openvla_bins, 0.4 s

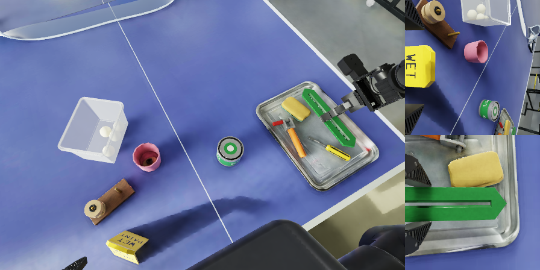R 462 -70 813, -9 28 96, 89 -40 20, 56. L -223 307 539, 26 -47 84, 95 28 -14, 105. Camera 756, 0 -43 -90

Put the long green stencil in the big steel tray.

137 137 151 128 128 127 170 128 128 128 128 128 128 246
